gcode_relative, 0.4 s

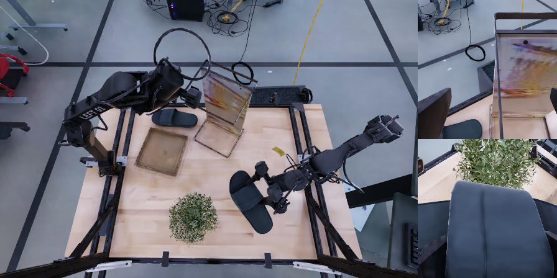R -134 -138 214, -20 79 -58, 81 47 36, 66. L 176 88 416, 73 -42 -54, -49 -87 2, 80. Camera -251 4 931, 41 1 -91, 1 -100 -1

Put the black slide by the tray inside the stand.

T1 G91 G1 X0.0 Y0.0 Z0.0 A0.0 B0.0 C0.0 S28.3
T2 G91 G1 X3.8 Y37.8 Z4.2 A-4.7 B-1.5 C2.1 S79.8
